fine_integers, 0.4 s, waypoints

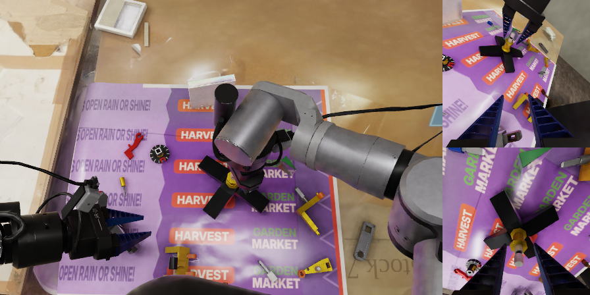R 375 8 80, 2 0 -100, -79 -61 -1, 49. L 221 174 118, 40 -78 -48, -63 -62 47, 45. Camera 153 -4 862, 34 7 -94, 21 -98 0
37455,795,7978,-28146,13782,-282,4899,22115,17365,11843,21250,-5741,8780,4509

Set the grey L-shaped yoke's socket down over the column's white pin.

33160,-709,15106,-24564,11556,-1881,4956,24253,23265,14991,22239,-6092,4489,3348
